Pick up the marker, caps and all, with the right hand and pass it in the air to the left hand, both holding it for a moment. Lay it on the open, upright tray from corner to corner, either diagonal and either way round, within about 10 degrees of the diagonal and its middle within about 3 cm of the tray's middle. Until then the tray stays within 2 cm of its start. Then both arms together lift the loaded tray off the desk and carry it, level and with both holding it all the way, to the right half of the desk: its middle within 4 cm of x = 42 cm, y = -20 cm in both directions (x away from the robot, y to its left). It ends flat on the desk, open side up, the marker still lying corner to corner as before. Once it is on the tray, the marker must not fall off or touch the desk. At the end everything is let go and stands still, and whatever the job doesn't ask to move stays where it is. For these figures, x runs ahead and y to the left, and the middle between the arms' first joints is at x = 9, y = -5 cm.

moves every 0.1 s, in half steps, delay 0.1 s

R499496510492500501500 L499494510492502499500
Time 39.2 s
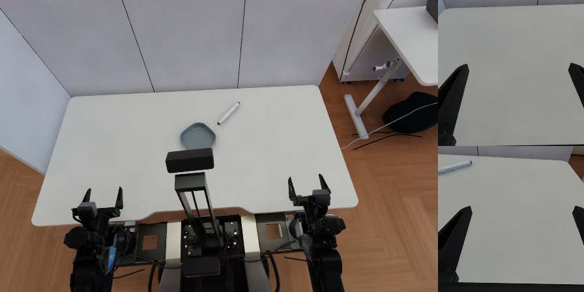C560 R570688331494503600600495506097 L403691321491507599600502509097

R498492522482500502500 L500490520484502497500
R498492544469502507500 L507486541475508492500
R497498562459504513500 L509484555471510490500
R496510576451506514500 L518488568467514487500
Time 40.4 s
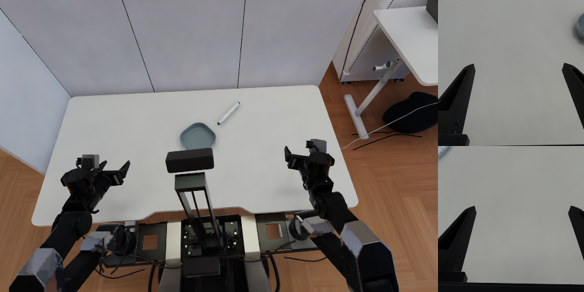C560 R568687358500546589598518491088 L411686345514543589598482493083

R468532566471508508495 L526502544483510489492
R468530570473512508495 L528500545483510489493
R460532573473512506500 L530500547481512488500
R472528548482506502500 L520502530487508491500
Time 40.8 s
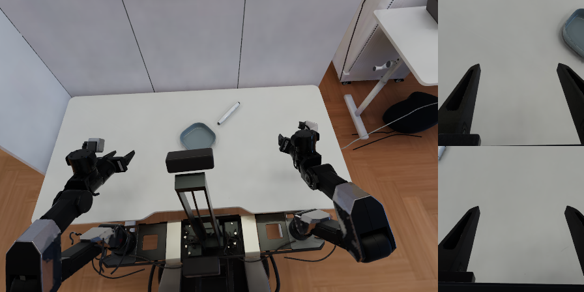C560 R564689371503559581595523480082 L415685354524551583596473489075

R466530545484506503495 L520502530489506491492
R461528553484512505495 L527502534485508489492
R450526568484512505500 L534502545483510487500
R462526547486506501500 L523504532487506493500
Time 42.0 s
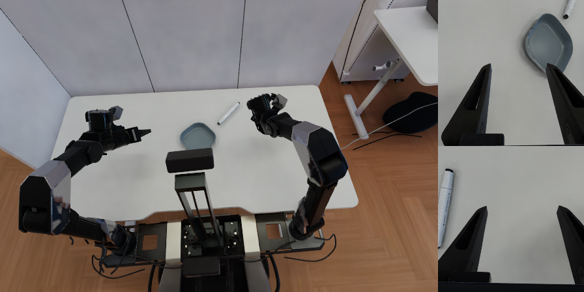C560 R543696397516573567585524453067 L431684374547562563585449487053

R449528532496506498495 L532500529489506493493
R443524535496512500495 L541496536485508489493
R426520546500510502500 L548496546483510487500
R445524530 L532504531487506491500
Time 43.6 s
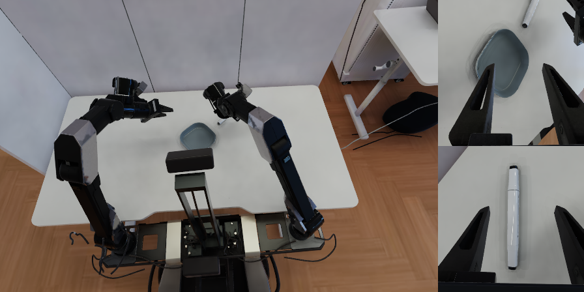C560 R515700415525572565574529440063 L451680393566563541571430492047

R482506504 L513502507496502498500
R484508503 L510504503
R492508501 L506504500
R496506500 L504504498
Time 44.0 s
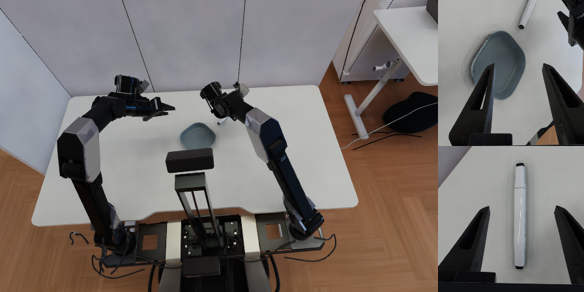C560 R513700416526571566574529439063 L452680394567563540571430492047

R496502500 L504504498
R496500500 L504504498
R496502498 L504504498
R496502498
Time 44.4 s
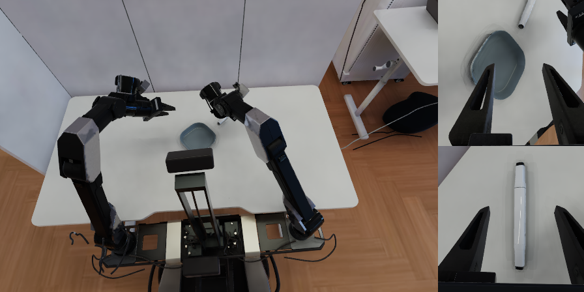C560 R513700416526571566574529439063 L453680394567563540570429492047

hold
hold
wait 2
R492512495
R485522491
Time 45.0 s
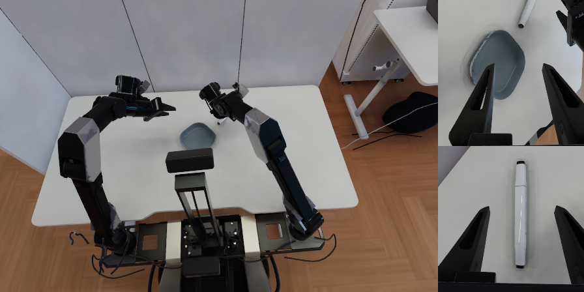C560 R513701415526571566574530439063 L453680394567563540570429492047

R477540486500500500482
R473550488498500500482
R481542488498498498490
R484536497498498498483
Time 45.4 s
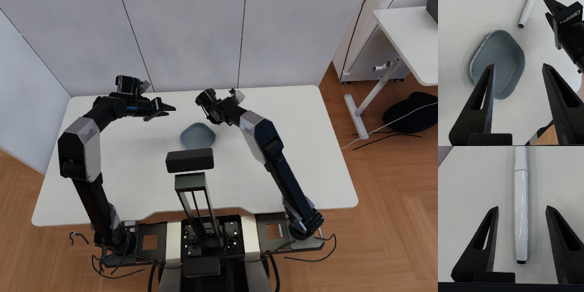C560 R509707414526571566573531439046 L453680394567563540570429492047

R490534499498500500484
R492532503498500500492
R494528501
R494524501
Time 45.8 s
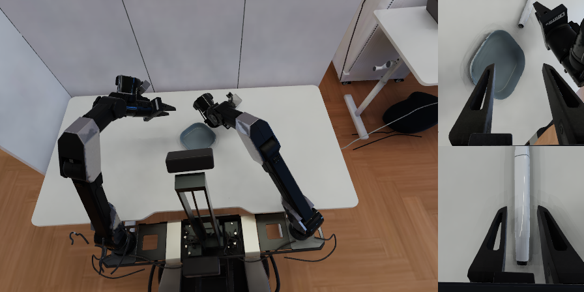C560 R507712414526571566573530439030 L453680394567563540570429492047

R496516500
R496514502
R496514502
R496518502
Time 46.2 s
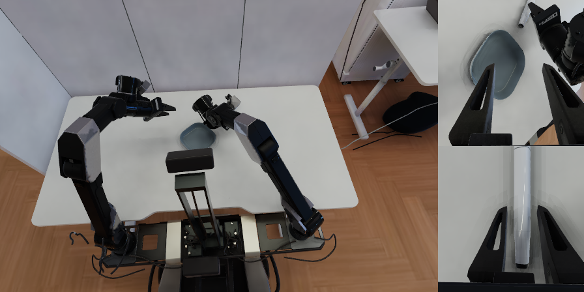C560 R506715414526571565573530439030 L453680394567563540570429492047

R498516502500500500485
R500512504500500500485
R502508502500500500477
R502504500498500500484
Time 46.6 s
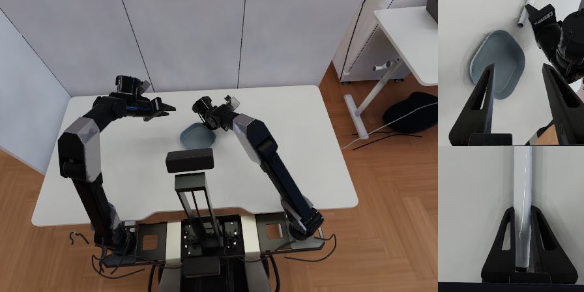C560 R505717415525571566573531439016 L453680394567563540570429492047

R504504498498500498485
R502504500498500498485
R502506500498500500485
R502506500
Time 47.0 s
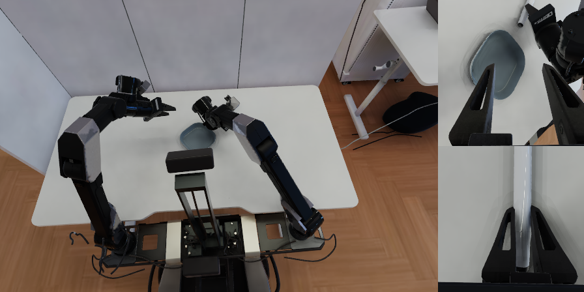C560 R505717415525571566573531439016 L453680394567563540570429492047

hold
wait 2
R498488498502496502490 L510500501
R498474496503492506490 L522500502
R495456490507482517490 L536500503
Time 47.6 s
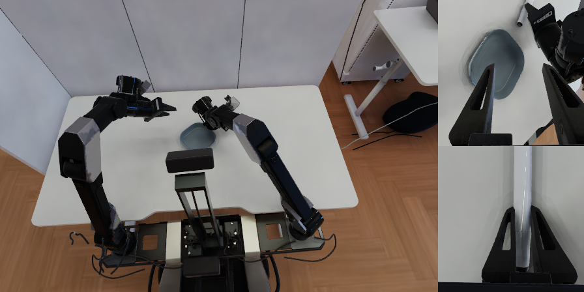C560 R505717415524571567574531440016 L454681393567563539570429493047

R493440485510476525490 L546498504
R492424475514474529490 L552496504
R492410471518476530490 L552496504
R491404463518476530490 L552496504
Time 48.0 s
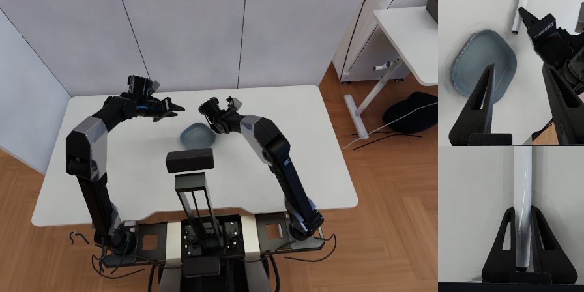C560 R502713411503571571578543454016 L462681394567563539570429494047

R488406457518474530490 L552498504
R482412448518474530490 L552496506
R479418442516476529490 L550498506
R488436457512484519490 L532498503
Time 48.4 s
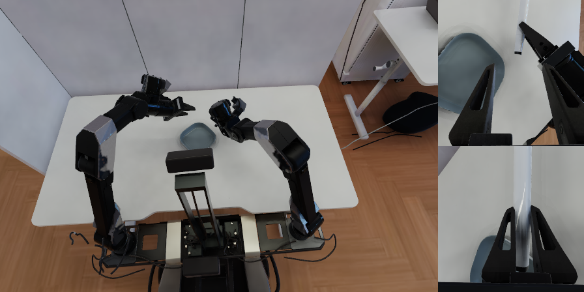C560 R499703403479564574575559471016 L472681395567563539570429494047

R484444456511486517490 L528498502
R480452454511484517490 L526494504
R480458452509484517490 L528496502
R483460458509488515490 L522498502
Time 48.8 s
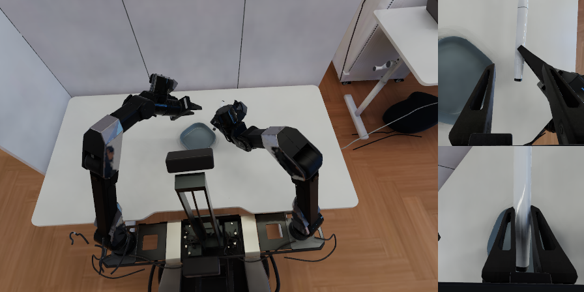C560 R496697395465557574571568481016 L478681395567563539570429493047

R490468475507494511490 L512498503
R490472479505494508490 L508498503
R490476479505494508490 L508498503
R490478479505494508490 L510498503
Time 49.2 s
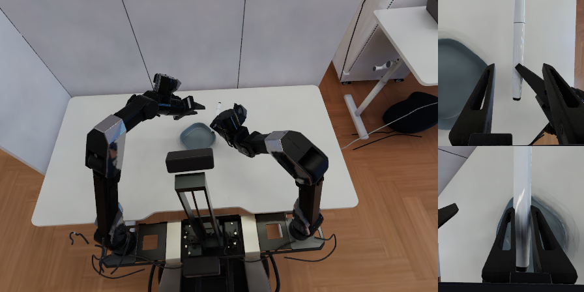C560 R495694391459553574569571487016 L480681395568563539570429493047

R490480479503494506490 L508498501
R492478481503494506490 L508500501
R491478483503494508490 L508500501
R491480483505496508490 L508500501
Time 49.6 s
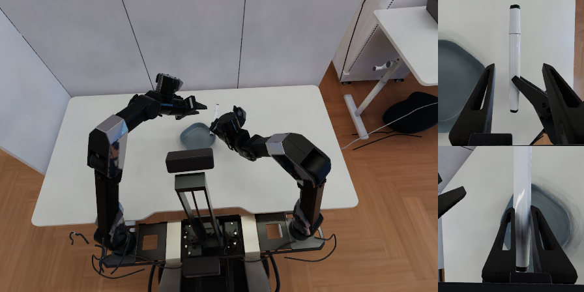C560 R493693387455552573567573490016 L482681395568562539570429492047

R493482487503496506490 L504498500
R495484490 L502498502
R498482496
R500484498
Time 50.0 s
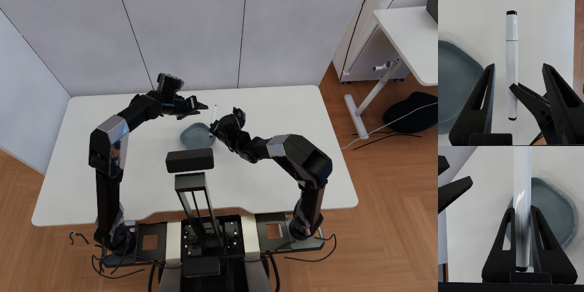C560 R492693386453550572566575492016 L483680396568562539570429492047

R498484498
R498486498
R500488498
R500492500
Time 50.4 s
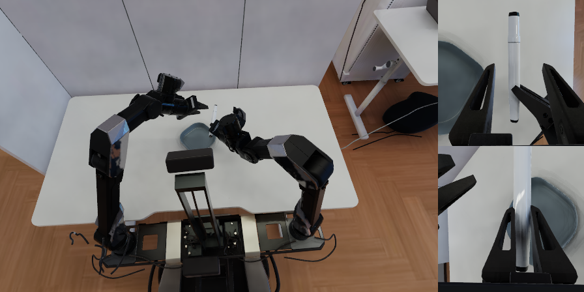C560 R492691385452550572566575492016 L483680396568563539570429492047

R500496500
hold
hold
L510510505
L519520508
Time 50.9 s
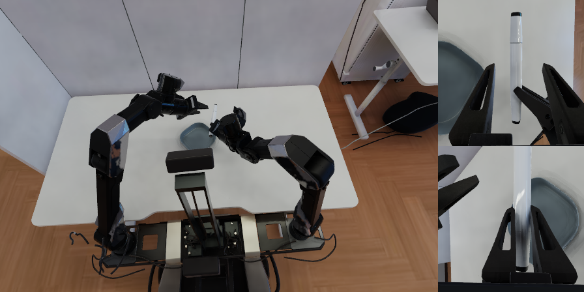C560 R492691385452549573565575492016 L483680396567563539570429492047

L531532509500500500493
L536532507500500500493
L526524502
L522520500
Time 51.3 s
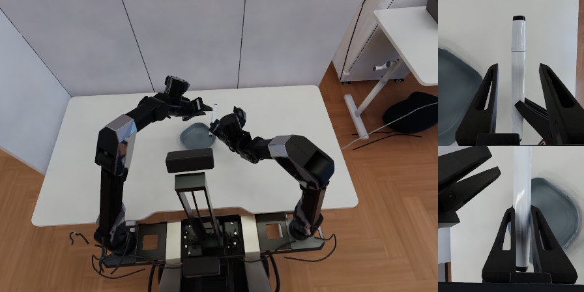C560 R492691385452549573565575493016 L488686397567563539570429493040

L518516501
L518516500
L516516499
L514512499
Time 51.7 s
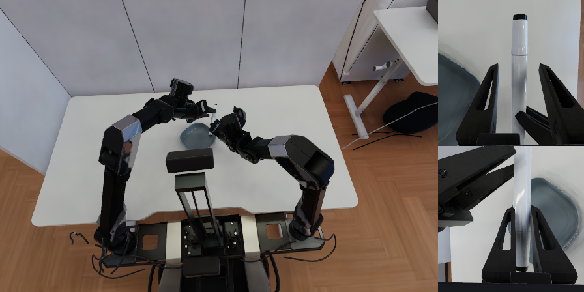C560 R492691385452549573565575493016 L491689398567563539570429493040

L510510499
L510508499
L512510499
L510510499
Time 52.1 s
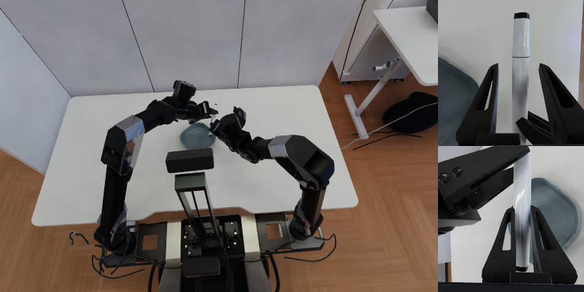C560 R492691385452549573565576493016 L493691398567563539570429493040

L506506497500502500460
L502502498500500500460
L502500498500500498475
L500500500500500500485
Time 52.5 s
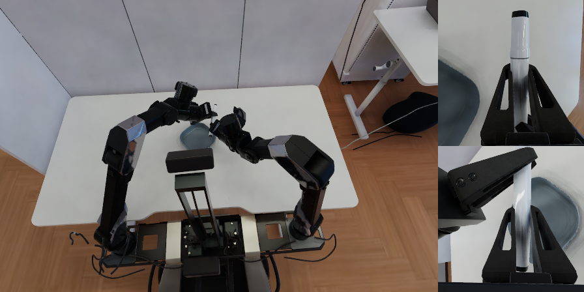C560 R492691385451549572565576493016 L494691397567563539570429493016

L500500500500500500486
L500498502502500500486
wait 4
R500500500500500500517
R500500500502500500517
R500500500500500500514
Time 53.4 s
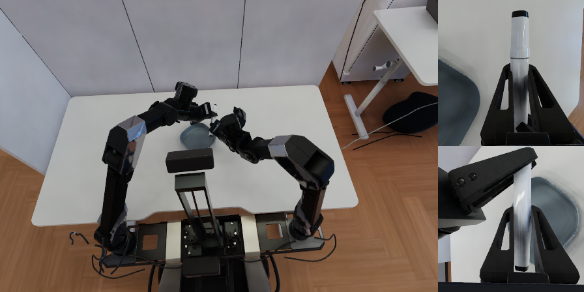C560 R492691385451549573565576493024 L494692397567563539570429493016

hold
hold
hold
hold
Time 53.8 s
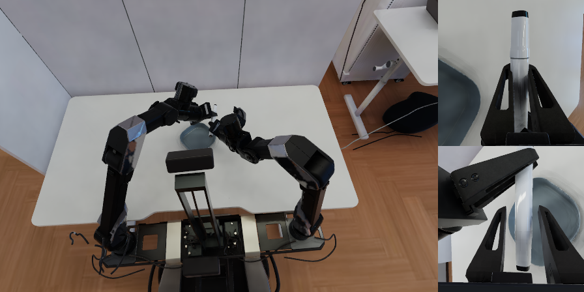C560 R492691385451549573565576493032 L494692397567563539571429493016

R512488499
R526476496
R533470495500504500500 L500500496504506502490
R534468497500508498500 L499502494508514505490
R527478494495510494500 L497502492511522507490
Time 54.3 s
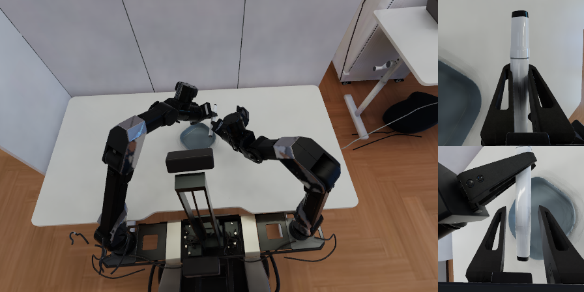C560 R495688384452550572566575491032 L494692397567563539571430489016

R518482496493512493500 L493504489515526511490
R512484495495512494500 L493504487517528511490
R511490493493512491500 L491504489517528511490
R507496489491512491500 L491504489515528511490
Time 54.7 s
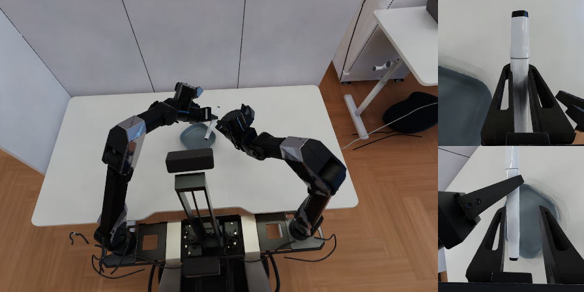C560 R501686383463557573569570481032 L494693394570563533571438466016

R505496488493512493500 L491504489515528511490
R503500488493510493500 L493504491517528509490
R503504486491510491500 L493508491517528511490
R503506486491512491500 L491510491515528511490
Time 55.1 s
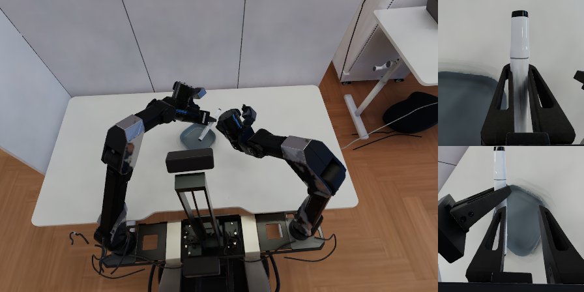C560 R503686381473563573570565471032 L493692392571565526566450444016

R503510484491512489500 L493508489515528511490
R501514484491510489500 L491510491515526511490
R500516482491510491500 L493510489515528511490
R501518482491512491500 L493512489517528511490
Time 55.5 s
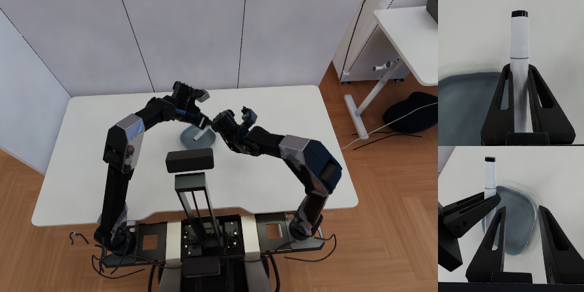C560 R505687378483569571571558460032 L492694390571568520556464425016

R500518480489510489500 L493512489517528511490
R500520480489510489500 L493512489515528511490
R498524480491510489500 L493510489515528511490
R498528478491510489500 L493512489515528511490
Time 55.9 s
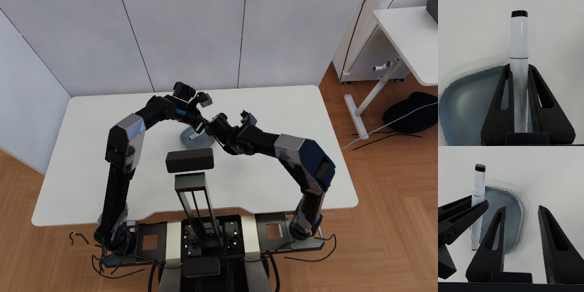C560 R507690374494574567570551450032 L491696388569571515540480411016

R498528476489510489500 L493512489515528511490
R498530474489510487500 L493514489517528511490
R498530476491510487500 L493514489515526511490
R495524484493506491500 L495510492507516507490
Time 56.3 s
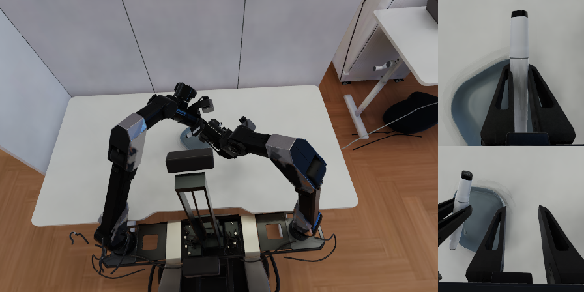C560 R508694370505578562568543441032 L489698386566575510522495403016

R495520486495504494500 L497510494507512507490
R497518486495506494500 L497510494509516507490
R497518486495504494500 L497508492507514507490
R495518488496504496500 L497510494505512506490
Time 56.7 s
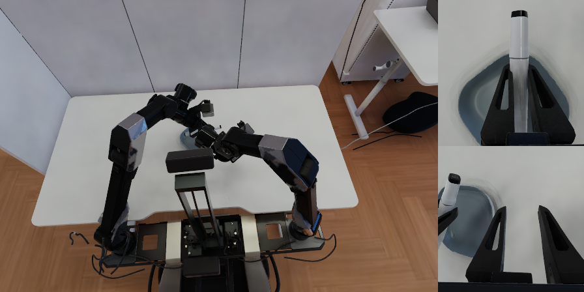C560 R508697367510580559567539436032 L488699385564577509513502401016

R497518488496504496500 L497508494505512506490
R497516488497504494500 L499508494506510504490
R497516490497504494500 L499506494506510504490
R497512492 L499506492504508504490
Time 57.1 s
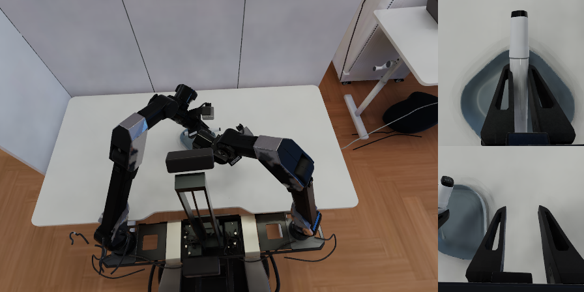C560 R508699365514581556565535433032 L488701384561579508504507400016

R496508496 L500502496
R498504498
hold
hold
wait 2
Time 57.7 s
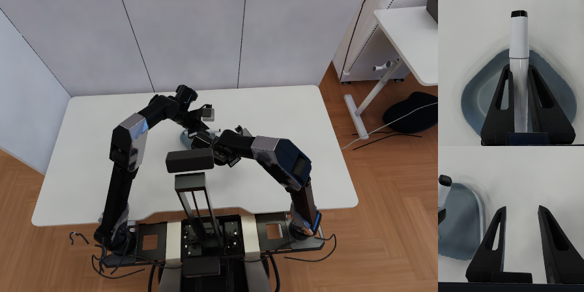C560 R508700364516582556566534432032 L488701384561579508501509400016

hold
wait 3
L496518502
L492534503500502500490
L492528503
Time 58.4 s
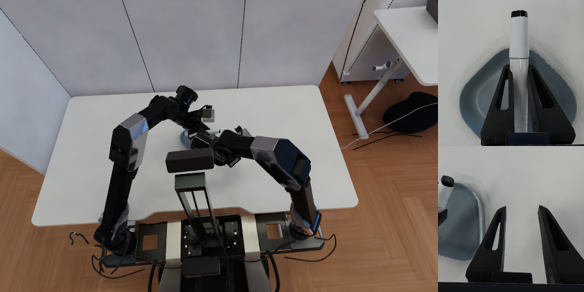C560 R508700364516582556566533432032 L488703384560579507500509400016

L494526503
L496526506
L494528501
L496522502
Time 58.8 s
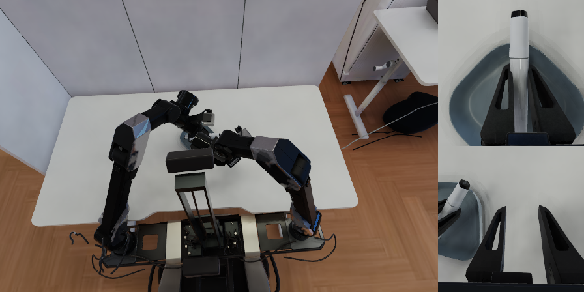C560 R508700364516582556566533432032 L487709384560580506499508400016

L496516504
L496514504
L498512504
L498512502
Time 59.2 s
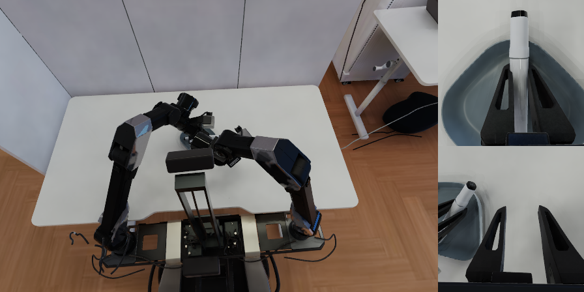C560 R508700364516582556566533432032 L487712384560580506499508400016

L498514504
L496512502
L498506504
L496504502
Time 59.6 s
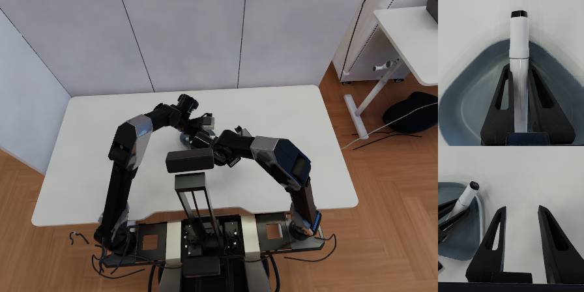C560 R508700364516582556566533432032 L487713384560580506499509400016

L496504502498500500524
L496502502498500500523
L498504504500500500518
hold
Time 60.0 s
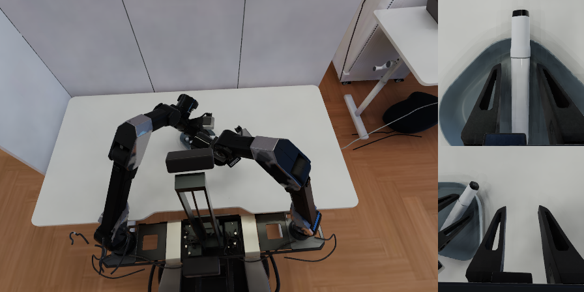C560 R508700364516582556566533432032 L487713384560579506499509400036

hold
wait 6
L500478500
L500456500
R494502503 L498454504494486496500
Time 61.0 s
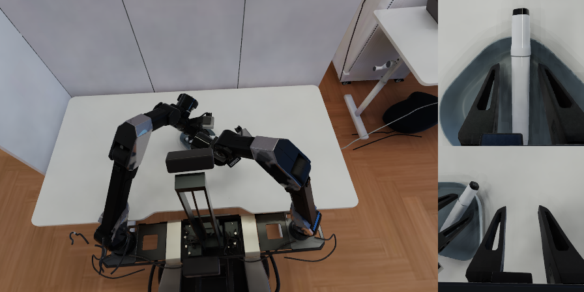C560 R508700364516582556566533432032 L487712384560580506499508400038

R488504505 L498466504489472491500
R477508508 L492476505485468489500
R471510512 L485480509487470489500
R467512513 L477484514487468489500
